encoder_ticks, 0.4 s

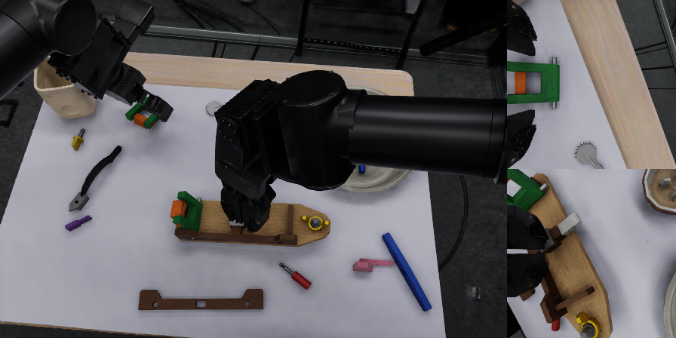R joints -100 -13 111 -91 155 -12 -71, 362 52 87, -27 3 -96, -51 -85 11, 5. L joints -91 34 -96 -56 91 67 -2, 591 273 53, 22 -9 -97, -39 -92 0, 71. Camera 155 21 759, 41 3 -91, 7 -100 0
911,1905,3310,1014,3812,1907,1237,5,1007,2433,955,1410,3079,2814,2030,71

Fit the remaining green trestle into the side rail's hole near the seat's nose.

916,1905,3316,1014,3816,1905,1241,5,1013,2416,946,1434,3068,2811,2016,72
